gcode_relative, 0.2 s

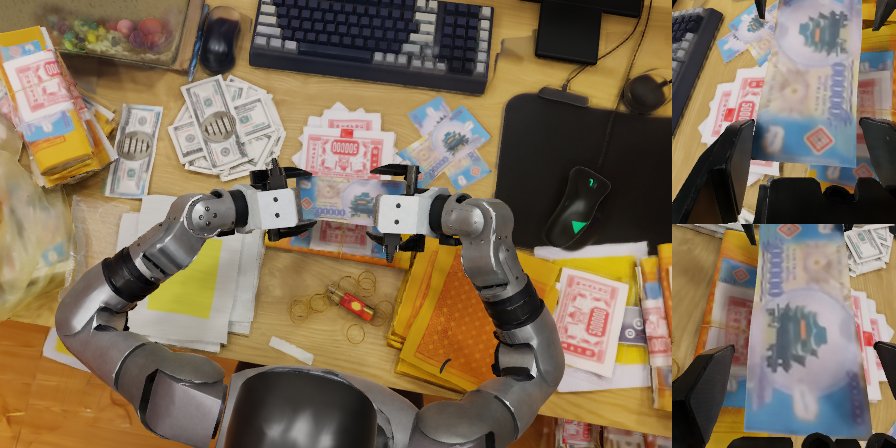R 290 -24 108, 15 73 -67, 94 11 32, 81. L 279 70 108, 39 -71 -59, -92 -25 -31, 62. Camera 80 -8 944, 20 4 -98, 19 -98 0

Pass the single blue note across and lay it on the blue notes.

T1 G91 G1 X0.7 Y0.2 Z-1.6
T2 G91 G1 X0.0 Y0.0 Z0.0 A0.0 B0.0 C0.0 S48.3
